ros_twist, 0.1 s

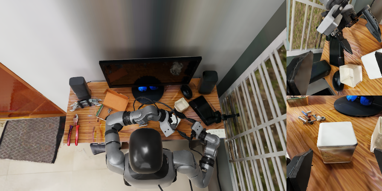R 193 -200 72, 59 74 -33, 78 -62 -1, 80. L 183 -154 195, -12 -79 -60, -29 60 -74, 80. Camera -45 11 1092, 39 0 -92, -4 -100 -2

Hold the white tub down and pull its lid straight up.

right_twist: {linear: {x: -0.025, y: -0.008, z: -0.069}, angular: {x: -0.03, y: 0.05, z: -0.03}}
right_gripper: {position: 0.080}
left_twist: {linear: {x: -0.047, y: -0.031, z: -0.100}, angular: {x: 0.57, y: -0.82, z: -0.56}}
left_gripper: {position: 0.080}
